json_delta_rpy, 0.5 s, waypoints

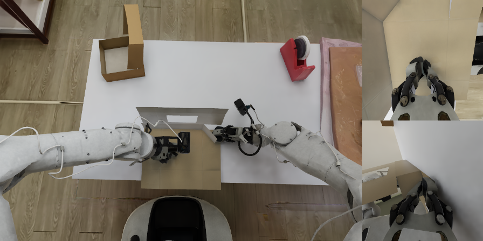R 432 -146 20, 18 87 -47, -9 -46 -88, 0. L 358 5 16, 1 -54 -84, -100 0 -1, 0. Camera 231 -21 881, 28 0 -96, 0 -100 0

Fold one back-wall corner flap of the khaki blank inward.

{"right": {"position": {"x": -27.3, "y": 34.9, "z": 6.5}, "rotation": {"roll": 0.3, "pitch": 0.3, "yaw": 0.0}}, "left": {"position": {"x": -2.8, "y": 0.3, "z": -1.3}, "rotation": {"roll": 0.2, "pitch": 0.4, "yaw": -0.2}}}
